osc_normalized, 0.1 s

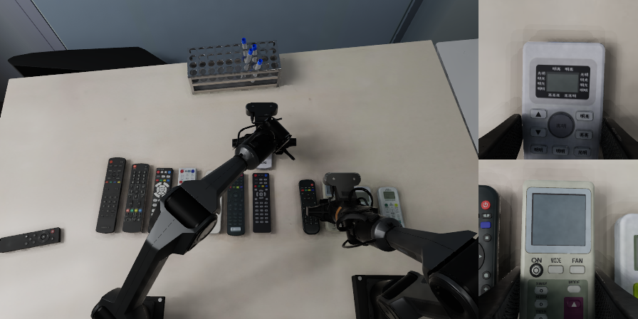R 229 -219 19, 43 -2 -90, -9 -100 -2, 49. L 410 -53 23, 26 -2 -97, -8 -100 0, 53. Camera 5 12 886, 40 0 -92, -7 -100 -4

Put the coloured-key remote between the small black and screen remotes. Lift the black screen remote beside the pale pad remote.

[-0.001, -0.004, -0.001, 0.000, 0.000, 0.000, 0.31, 0.001, 0.000, -0.002, 0.000, 0.000, 0.000, 0.23]
